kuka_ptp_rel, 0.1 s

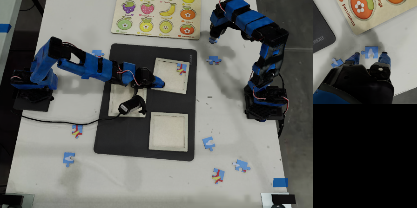R joints 63 23 -5 71 -54, 216 -199 30, 2 2 -100, 90 -45 1, 47. L joints -7 41 8 -20 3, 36 -39 29, 9 -87 -48, -5 48 -88, 2. Camera -266 -31 681, 33 1 -94, 7 -100 2

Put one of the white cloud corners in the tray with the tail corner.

R: PTP_REL {A1 -0.11, A2 -0.01, A3 0.43, A4 -0.23, A5 -0.13}
R: GRIP(46.0)
L: GRIP(1.4)
